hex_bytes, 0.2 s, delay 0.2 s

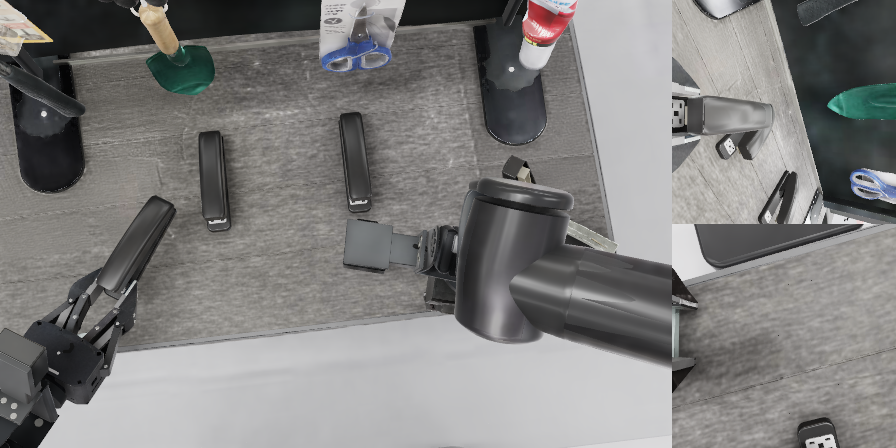R 123 922 112, -6 100 1, 16 0 99, 39. L -242 857 93, 40 42 82, 90 0 -44, 29. Camera 942, 0 98 19, 100 0 0

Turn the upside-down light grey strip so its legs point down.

7F28087ED7B197F908BBF84B9408BB6637FF8C2FFF
